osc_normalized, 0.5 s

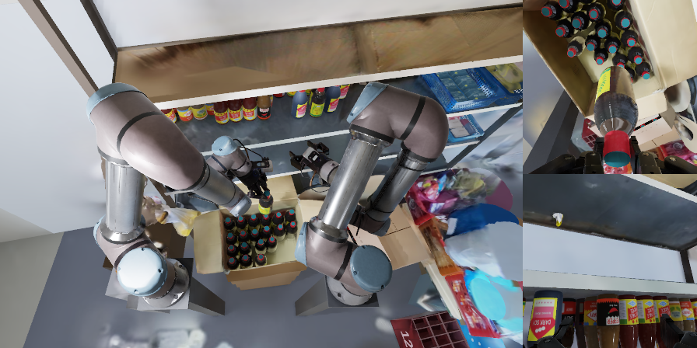R 500 -170 69, 80 50 -34, -53 85 0, 87. L 344 -32 -27, -16 -47 -87, 95 -32 0, 28. Camera -144 -10 980, 50 -1 -87, -1 -100 0

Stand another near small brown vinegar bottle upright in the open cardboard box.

[0.569, -0.447, 0.324, 0.098, -0.259, -0.373, -0.15, -0.441, -0.137, -0.700, -0.006, -0.004, -0.493, 1.00]
